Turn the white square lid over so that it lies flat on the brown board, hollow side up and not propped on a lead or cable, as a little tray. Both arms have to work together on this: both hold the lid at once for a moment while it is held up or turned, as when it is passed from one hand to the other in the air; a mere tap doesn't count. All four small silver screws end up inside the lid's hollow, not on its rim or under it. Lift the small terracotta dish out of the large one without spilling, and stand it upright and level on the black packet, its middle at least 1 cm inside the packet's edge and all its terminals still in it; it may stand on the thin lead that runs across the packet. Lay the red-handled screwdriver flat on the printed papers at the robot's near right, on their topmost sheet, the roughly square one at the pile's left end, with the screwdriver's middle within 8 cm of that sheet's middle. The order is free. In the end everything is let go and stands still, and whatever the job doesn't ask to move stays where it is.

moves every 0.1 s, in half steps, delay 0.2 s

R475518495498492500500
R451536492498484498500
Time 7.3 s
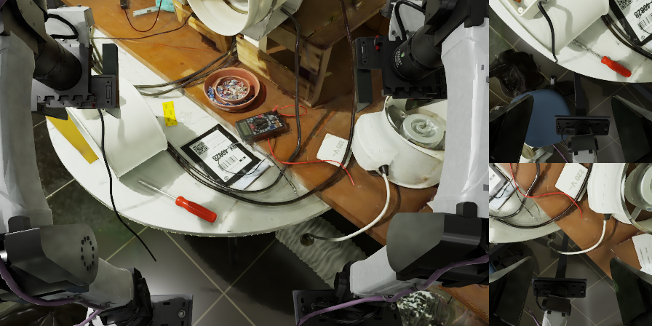C556 R563605354497587550600500506087 L438605349498587550600500504087

R440542487498480498500
R434534487504478498493
R439528491506480497493
R433534492506480495495
R449526496506486497500
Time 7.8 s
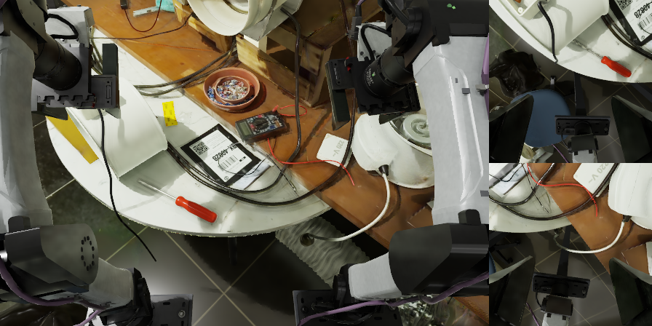C556 R553614352490589544598501520083 L438605349498587550600500504087

R451528496506488497495
R447530496506488497495
R435536491504482498500
R447528494504486498500
R451528496506488499500
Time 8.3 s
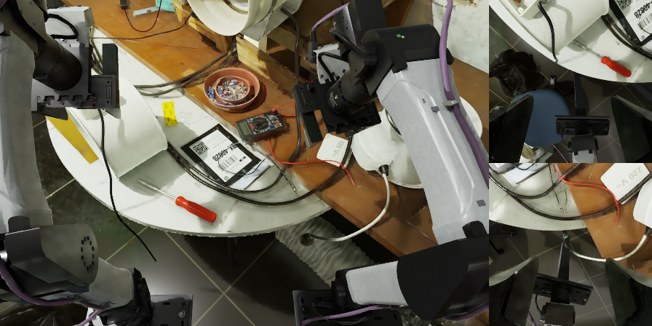C556 R540623349486590540594500535076 L438605349498587550600500504087

R447530496506486499500
R435538491504482498500
R447528494504486500500
R447530496504488500492
R445538498502486498492
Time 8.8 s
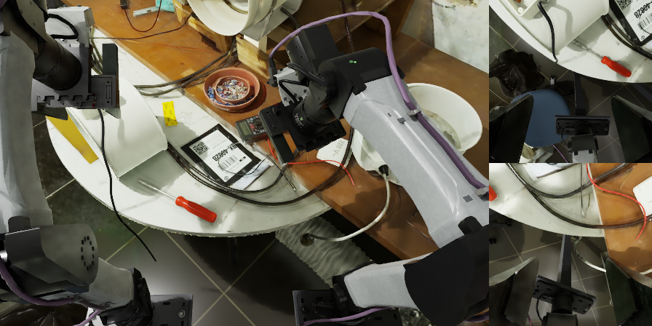C556 R528631346481591536587499549076 L438605349498587550600500504087

R433548494500482498494
R445542498500486498500
R445542498500486498484
R439542499500486498484
R429550494500482496490
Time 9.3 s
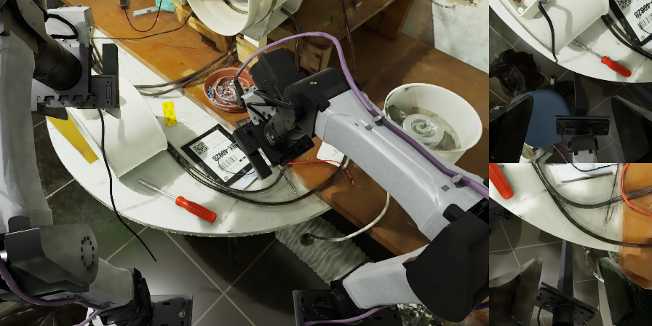C556 R516639344477592532580499560065 L438605349498587550600500504087

R443544496498486496500
R445544496500486498500
R441544497500484498500
R430554490498480498500
R443546492498484496500
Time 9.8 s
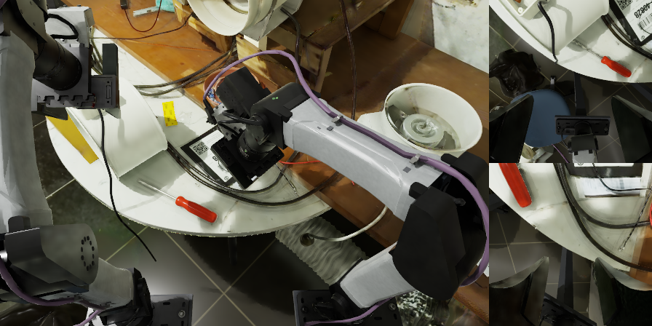C556 R504647343474593528571499570053 L438605349498587550600500504087

R445546492498482498500
R439544493498480498500
R432550490498476498500
R439544491498478498500
R445530496500480500500
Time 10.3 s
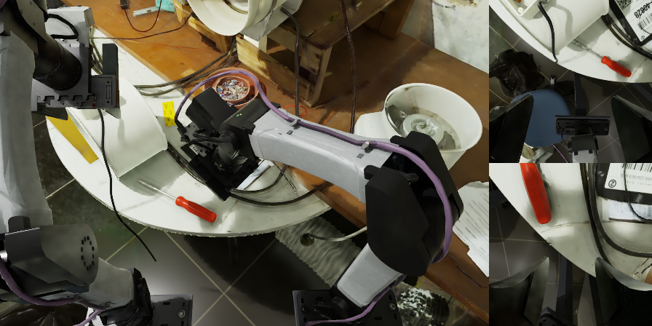C556 R493657340473594522562499578053 L438605349498587550600500504087

R449520498500482502500
R450514500500484504500
R454510499500484504500
R460506499500486504500
R464504498500488504500
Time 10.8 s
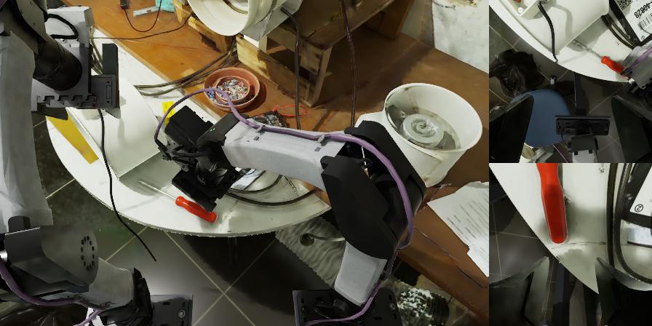C556 R485665339474595518554499584053 L438605349498587550600500504087

R468504498498490504500
R470504497498490502500
R470506497498490502500
R469504495498488502500
R475502497498490502500
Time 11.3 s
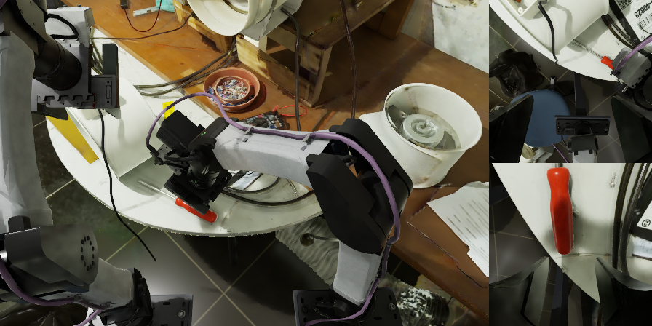C556 R481667339473595517551499586053 L438605349498587550600500504087

R480498498498492502500
R484496498498494502500
R484494498498494502500
R486496498498494502500
R486496498498494502500
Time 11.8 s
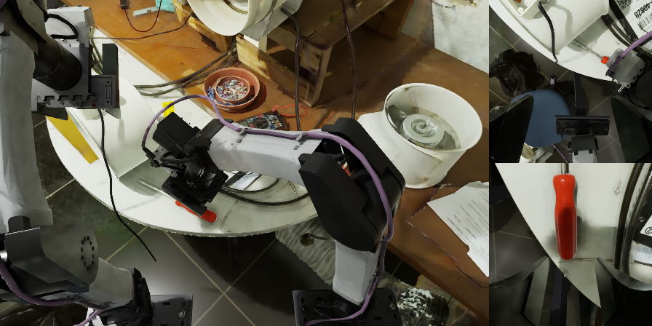C556 R479668338472595516549499587053 L438605349498587550600500504087

R490498497
R496500496
hold
R502500496
R504500498
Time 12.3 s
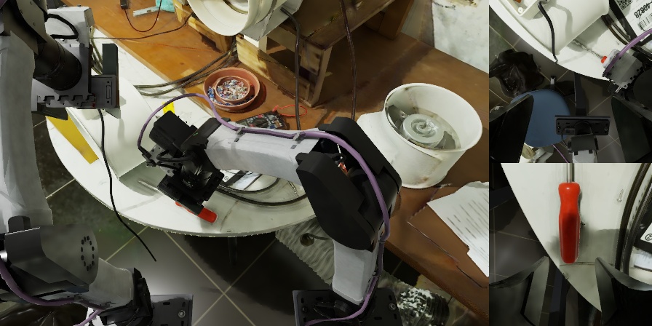C556 R477668339471594515547500588053 L438605349498587550600500504087

R504500498
R504500498
R504500498
hold
R502516498
R502532498
R502530498
R504540496
R502540496
R502542496
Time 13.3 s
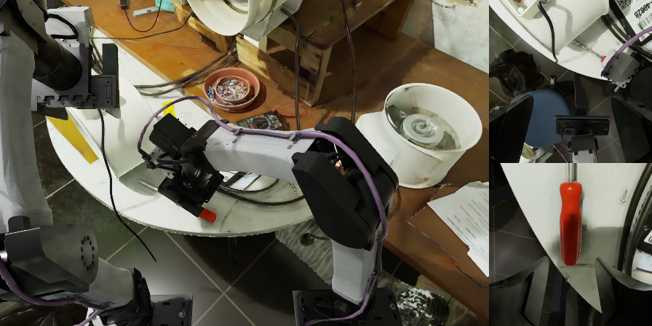C556 R477670338471595514546501589053 L438605349498587550600500504087

R500534498
R498530500
R498528500
R500532500
R502534498
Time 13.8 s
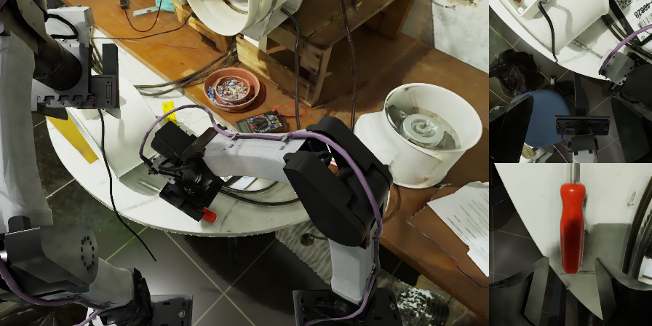C556 R477674338471595514546501589053 L438605349498587550600500504087

R502534498
R502526498
R502520498
R502516498
R504516498
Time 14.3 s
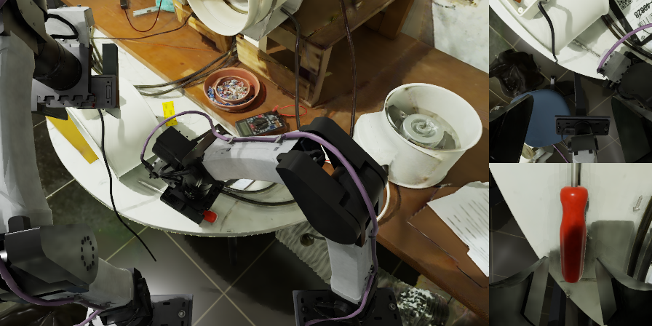C556 R477678338471595514546501589053 L438605349498587550600500504087

R506516497
R506512497
R500506502
hold
hold
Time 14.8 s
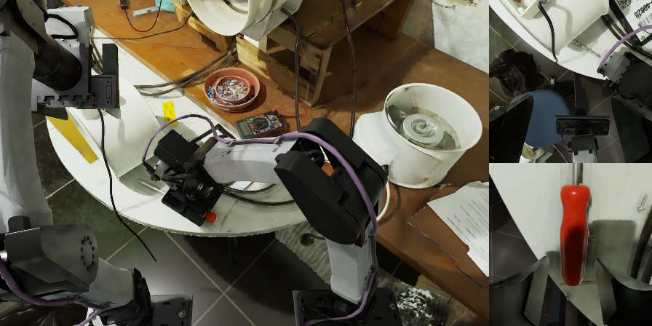C556 R477679337471595514546501589053 L438605349498587550600500504087

hold
hold
R504500500500500500460
R504500500500500500460
R502500500500500500474
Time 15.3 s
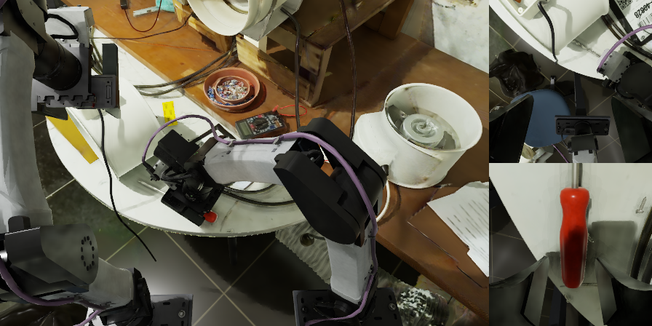C556 R477680337471594515546501589046 L438605349498587550600500504087

R502498500500500500485
R502498500500500500485
R502498500500500500485
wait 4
R502484500
R502468498
R519450490
R534434482
R554422480
R566424480502502502490
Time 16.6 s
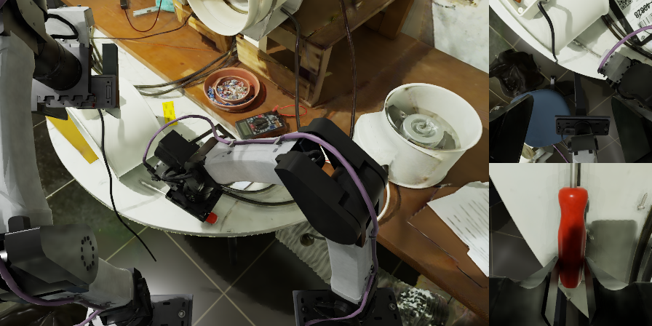C556 R478678337471595514546500589028 L438605349498587550600500504087

R580436493500506500490
R587448504500508498490
R592454510500508498490
R563464505
R561462503500502502490
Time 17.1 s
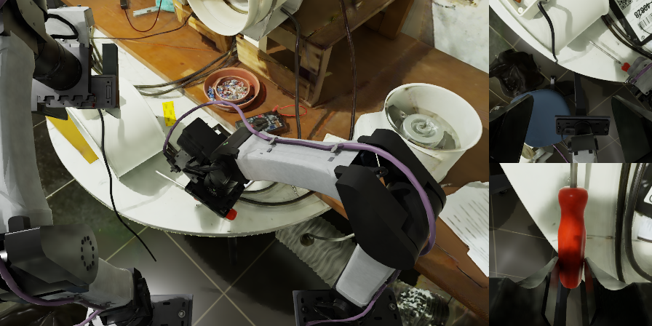C556 R492668335472594517551500586028 L438605349498587550600500504087

R565462507500502502490
R580456511500506502490
R563460509
R561462505500502502490
R567464502498502502490
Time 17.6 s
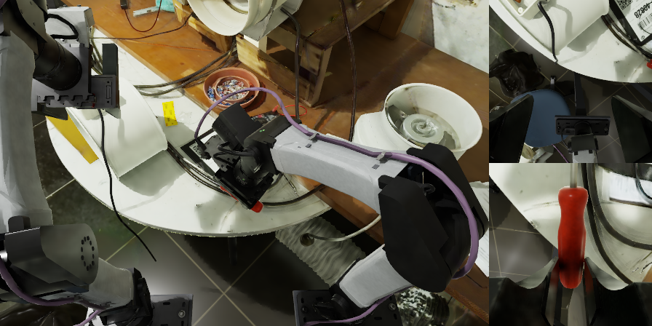C556 R506663338474594520559499581028 L438605349498587550600500504087

R581460505498504502490
R565464503
R562464495498500502490
R565466488498502502490
R579460489498506502490
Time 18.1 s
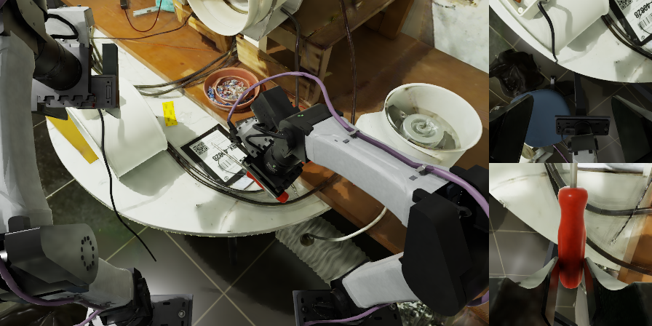C556 R519658341475594522565499576028 L438605349498587550600500504087

R561464491
R560466483498504502490
R562466477498506502490
R576460475500512504490
R558464479502508502490
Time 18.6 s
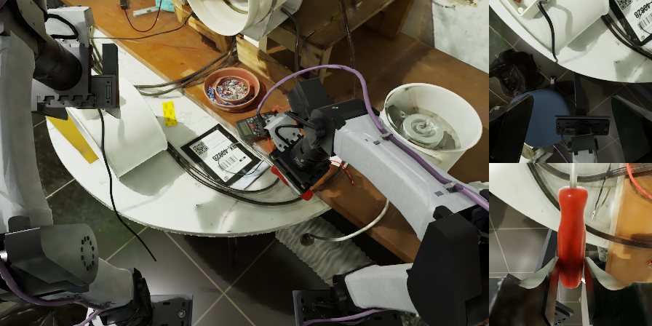C556 R533654341478595523572500570028 L438605349498587550600500504087

R555468470500506502490
R558470461498508502490
R571466456500514504490
R554470462500510502490
R547474454498508502490
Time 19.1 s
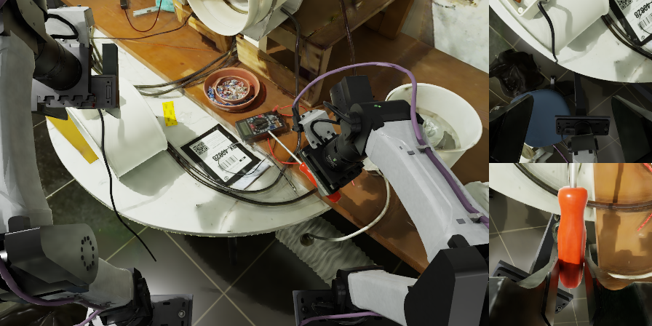C556 R548649338481594527581499559028 L438605349498587550600500504087

R548476448496510504490
R560472441498518504490
R543476451500512504490
R536476446500508504490
R540478441500510504490
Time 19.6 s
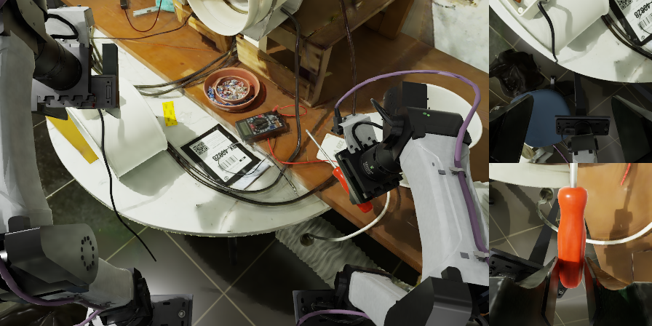C556 R562646330486594530590499544028 L438605349498587550600500504087

R551476432500516504490
R532478446500508502490
R526478447500506504490
R530478444502508504490
R545474434504518504490
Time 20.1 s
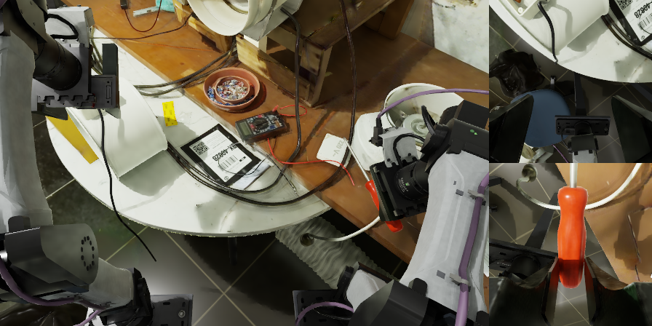C556 R573644320491595531596500529028 L438605349498587550600500504087

R529472450506508501490
R527470457506504501490
R533470456508504499490
R548472446506514501490
R534476462506506501490
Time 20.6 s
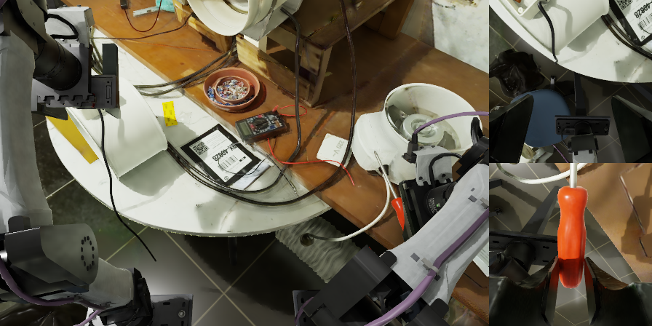C556 R582643309495595531599501513028 L438605349498587550600500504087

R537478470506502501490
R545480471506504499490
R560480463506514499490
R547480474506508497490
R555486488508506497490
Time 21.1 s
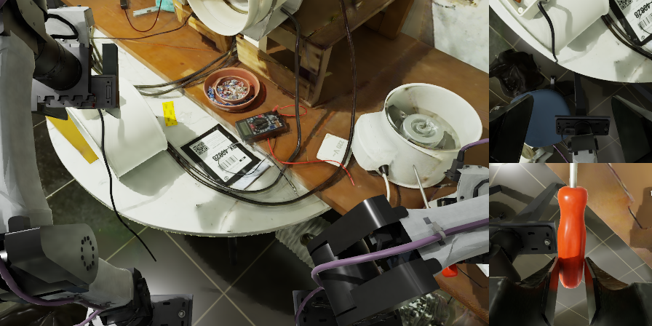C556 R593642298499595531600502497028 L438605349498587550600500504087

R568492494507508495490
R590496496507514493490
R574494498507510491490
R574498516507508489490
R576502528507506489490
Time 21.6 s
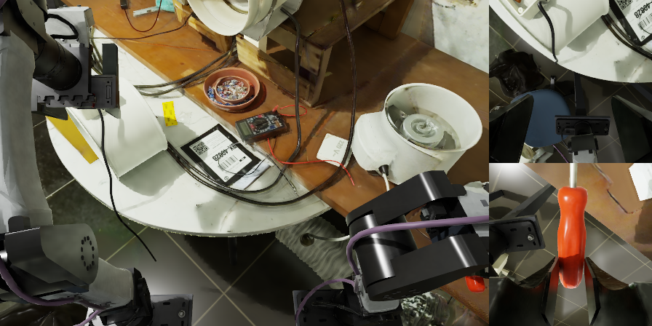C556 R604645294499595531599505487028 L438605349498587550600500504087

R589510538507508491490
R572504534507506491490
R569506542507504491490
R568506551507502491490
R578514562505500491490
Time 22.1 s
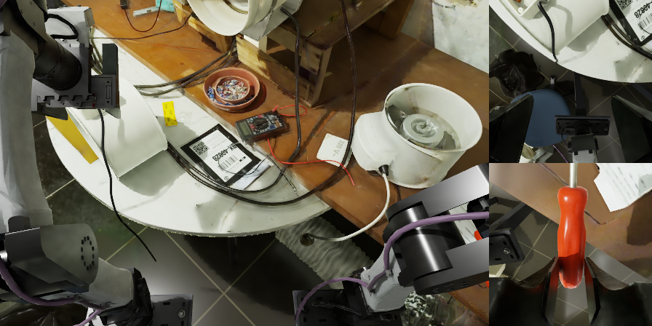C556 R616650296501595531598505483028 L438605349498587550600500504087

R564510549505502491490
R564510549505502491490
R568510551505502491490
R579516559505500491490
R562510545505500493490
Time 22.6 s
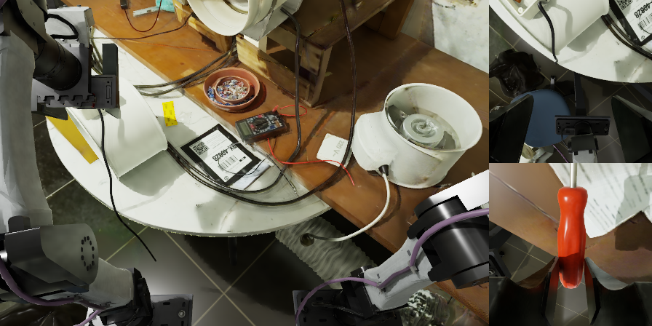C556 R625656305501595532599504484028 L438605349498587550600500504087

R553512538505502491490
R548512535503502492490
R547516537503500494490
R540520530503500494490
R533516520503500494490
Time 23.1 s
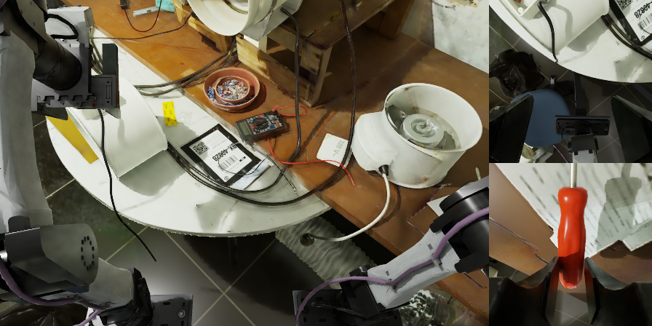C556 R634662312501595532599504484028 L438605349498587550600500504087

R526512515503500492490
R517510512
R511514509
R507516507
R505520506
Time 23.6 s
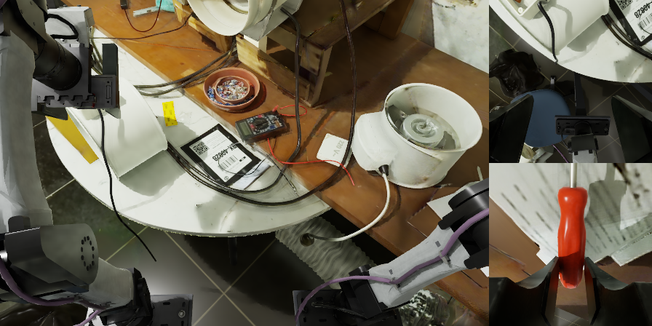C556 R638666314504594533599501485028 L438605349498587550600500504087

R503520506
R505520506
R505514507
R505508506
R505504506
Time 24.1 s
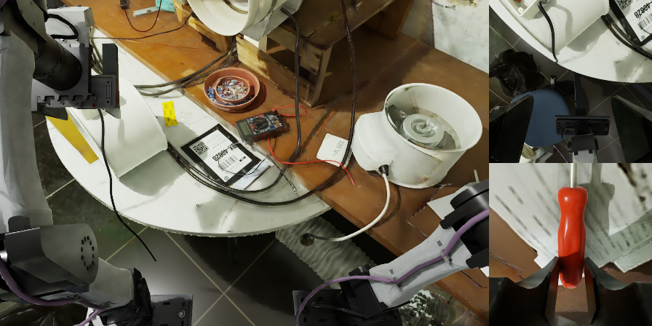C556 R637669314504594533599501485028 L438605349498587550600500504087

R505502506
R503502506
R503502506
R503500506
R502498504
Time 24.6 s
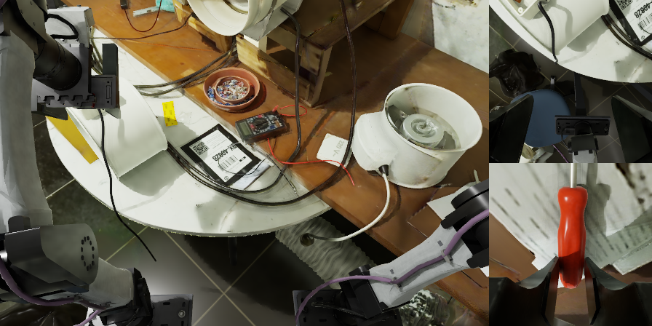C556 R638670314505594534599501485028 L438605349498587550600500504087

R504496504
R504496504
R504496502
R504496502
R504496502
R504496502
R502496500
hold
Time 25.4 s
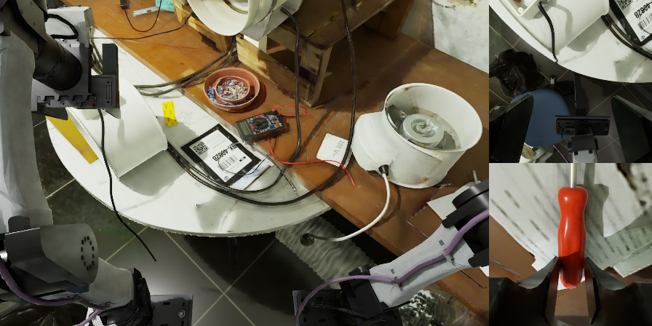C556 R638671315504594534599501485028 L438605349498587550600500504087

hold
hold
R498498500500500502519
R498498500500500502519
R498498498500500502516
R492504497
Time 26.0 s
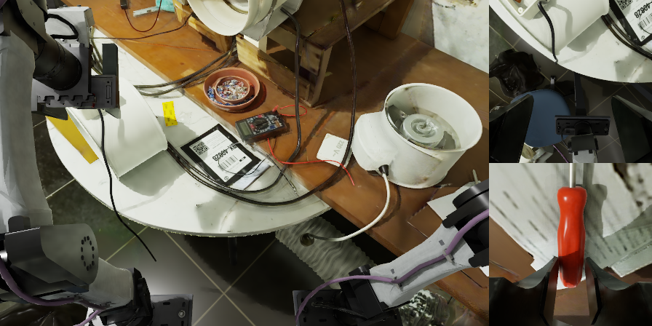C556 R639670315505594534599500485038 L438605349498587550600500504087

R492504497
R492504497
R492504497
R494486499
R496468498
R498448500
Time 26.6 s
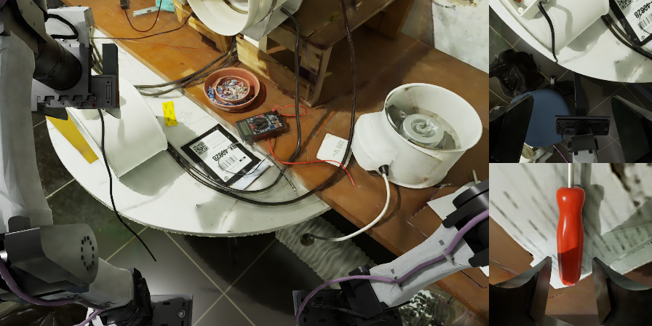C556 R639670315504594534599501485046 L438605349498587550600500504087

R498436504
R474424523503490494500
R449414544505480489500
R432416560506472483507
R429424563508470481507
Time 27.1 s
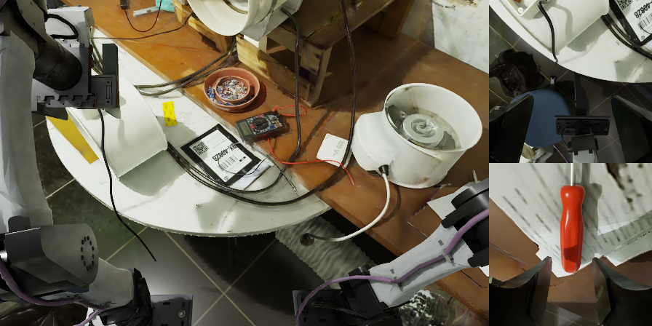C556 R638663316503594533599502487046 L438605349498587550600500504087

R430446556506472483505
R449472532503482492500
R449478532503482492500
R443474533505480489500
R430466542504474485500
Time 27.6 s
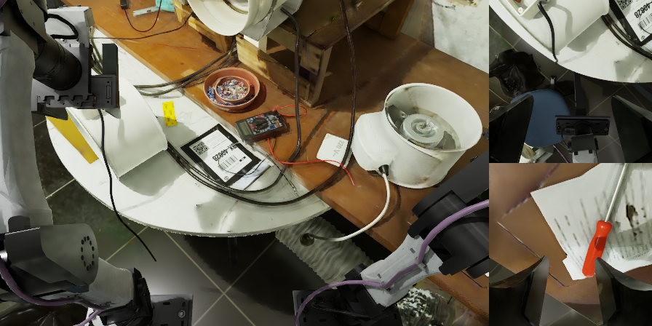C556 R626651329505593538600493505053 L438605349498587550600500504087

R450466534504480485500
R449474526504482485507
R442484519501482488507
R426484523500478486505
R448480520502484486500
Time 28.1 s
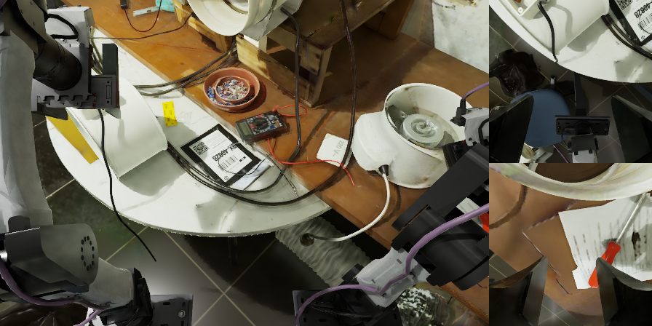C556 R614647337502591540597488520057 L438605349498587550600500504087

R447484514503486488500
R443490511501486488500
R425492513499482488500
R445490510501486488500
R448492504501490490506
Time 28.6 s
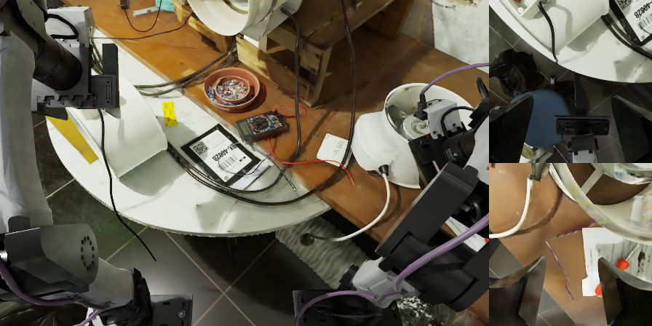C556 R600645342499592540592485536059 L438605349498587550600500504087

R442500501499490490506
R426502500497484490500
R446498500501490490500
R449498498501492492500
R443504498499492492500
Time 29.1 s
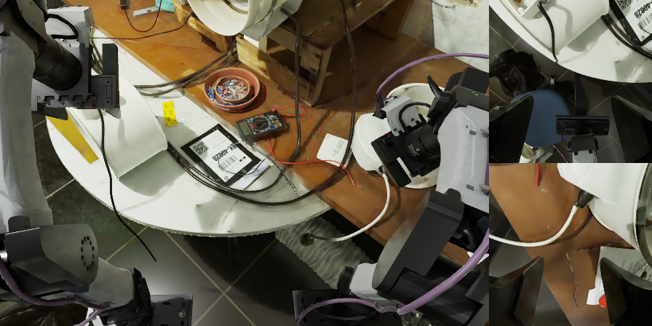C556 R585645345496592539585483550065 L438605349498587550600500504087

R426506502497486490500
R446504500499490492500
R452506502501492492507
R448508506501490494507
R431512514499484494500
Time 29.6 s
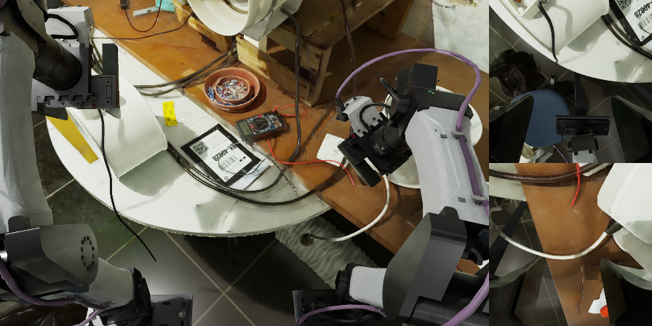C556 R571646346492593535578484560066 L438605349498587550600500504087

R451506514501490494500
R459516525500490496516
R460522541500488498516
R448526556500480498510
R462510555506484499500
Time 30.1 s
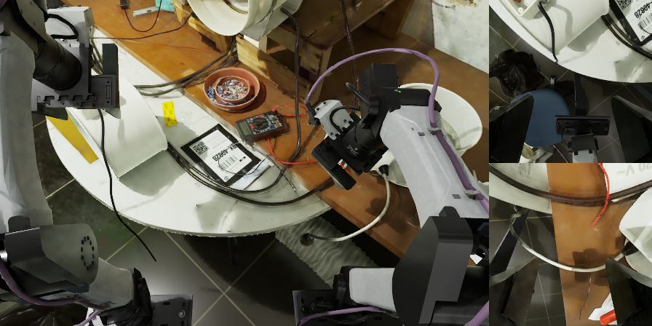C556 R558649347489595529570487570082 L438605349498587550600500504087

R476504575510486503500
R486508590511484507500
R484518607509478509500
R490524608507474511500
R502520606510474513500
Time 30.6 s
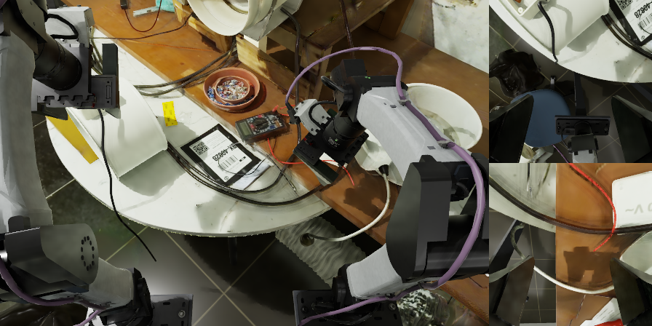C556 R552655355485597520562494578087 L438605349498587550600500504087

R510516602510476513500
R507510582511480511500
R504508570509482509500
R503506558509484509500
R504506554507486507500
